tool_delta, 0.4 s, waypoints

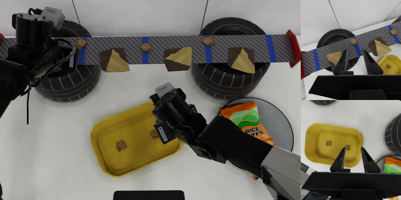R 40 730 291, -31 79 52, 86 -1 52, 46. L -205 635 443, 23 66 72, 96 -1 -29, 48. Camera 851, 0 91 42, 100 0 0

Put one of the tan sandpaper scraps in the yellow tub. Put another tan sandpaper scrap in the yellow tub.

R568596447493516510501 L507498495501504500501
